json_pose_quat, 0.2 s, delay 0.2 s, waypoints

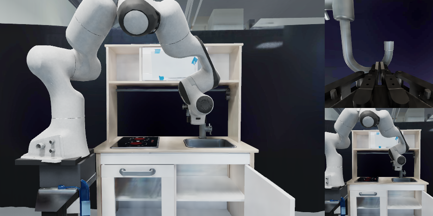R 494 398 403, -4 100 -6, -100 -4 1, 2. Camera 371 -753 437, -4 100 -3, 100 4 0
{"arm": {"position": [0.494, 0.398, 0.403], "rotation": [0.471, -0.522, 0.508, 0.498], "gripper": 0.002}}

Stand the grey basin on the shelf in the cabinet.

{"arm": {"position": [0.500, 0.395, 0.407], "rotation": [0.480, -0.517, 0.509, 0.493], "gripper": 0.000}}
